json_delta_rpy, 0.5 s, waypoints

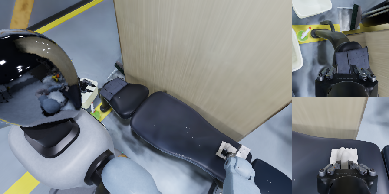R 496 -513 25, 58 3 -82, 5 -100 0, 20. L 329 378 90, 57 -7 -82, 81 -15 57, 35. Camera -4 -303 964, 46 34 -82, 60 -80 0

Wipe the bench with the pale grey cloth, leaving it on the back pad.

{"right": {"position": {"x": -47.4, "y": -18.6, "z": -15.3}, "rotation": {"roll": 0.1, "pitch": 0.4, "yaw": 2.8}, "grip": 0.00}, "left": {"position": {"x": -0.1, "y": 0.0, "z": -0.4}, "rotation": {"roll": 0.0, "pitch": 0.1, "yaw": 0.0}}}
